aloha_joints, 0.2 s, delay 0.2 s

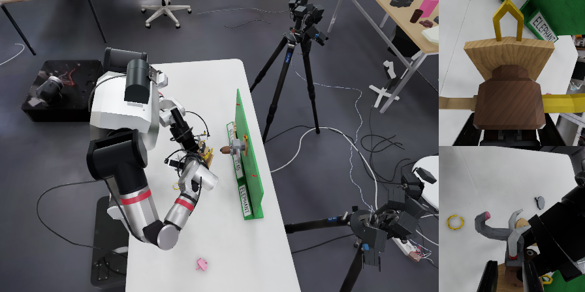R joints -25 -48 37 -124 105 -67 -24, 173 -32 208, -22 67 -71, 36 73 58, 25. L joints -7 39 -44 -126 17 44 9, 202 29 148, 35 -58 -73, 32 -66 68, 57. Camera 231 -695 1285, 7 57 -82, 99 -13 0
[-0.123, 0.680, -0.769, -2.202, 0.305, 0.770, 0.152, 0.66, -0.442, -0.832, 0.648, -2.159, 1.830, -1.168, -0.427, 0.29]

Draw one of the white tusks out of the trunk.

[-0.123, 0.680, -0.769, -2.202, 0.305, 0.770, 0.152, 0.19, -0.426, -0.825, 0.662, -2.198, 1.901, -1.153, -0.382, 0.28]
